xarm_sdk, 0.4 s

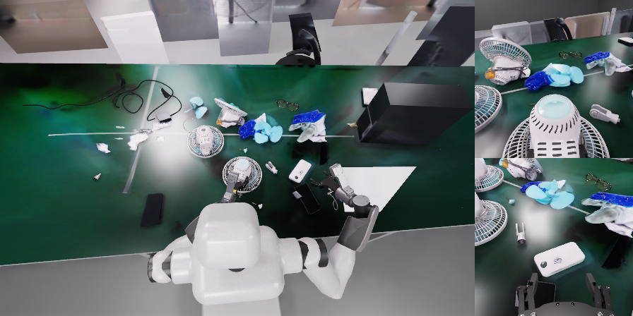R 368 -422 161, 76 33 -57, 40 -91 1, 70. L 429 -42 100, 83 -36 -42, -40 -92 0, 67. Camera -81 -2 1266, 47 -3 -88, -8 -100 -1
right.set_servo_cartesian([368.2, -422.0, 160.6, 178.9, -55.5, 24.7])
right.set_gripper_position(850)
left.set_servo_cartesian([428.5, -42.4, 100.1, -179.3, -64.9, -23.9])
left.set_gripper_position(814)

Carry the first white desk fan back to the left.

left.set_servo_cartesian([437.6, -40.8, 114.5, -179.9, -57.1, -23.3])
left.set_gripper_position(603)
